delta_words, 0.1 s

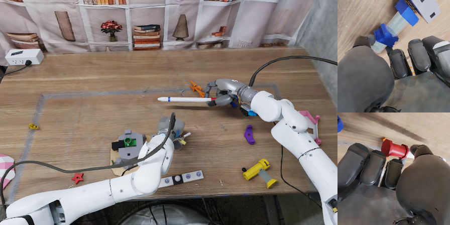R 147 775 595, -51 86 2, -7 -1 -100, 15, tips -44 -152 230, -44 -175 231, -14 -138 140, 5 -143 133, 21 -150 124. L 37 844 452, -1 100 2, -11 -2 99, 22, tips -64 152 219, -64 184 220, -32 150 130, -10 154 129, 2 168 110. Camera 875, 0 82 57, 100 0 0

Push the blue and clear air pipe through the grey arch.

R left 24 down 19 away 5 cw 1 close 8t500500500 L right 2 down 1 away 1 tipaway 0 close 9t500500500i500500500m500500500
